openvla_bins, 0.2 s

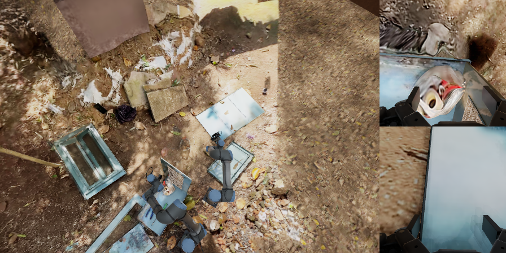R 343 129 2696, -21 -27 94, 80 -60 0, 87. L -347 638 2189, 15 39 91, 44 -85 29, 87. Camera 2518, 0 -41 -91

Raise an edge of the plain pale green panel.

136 123 130 129 129 126 255 128 128 128 128 128 128 255
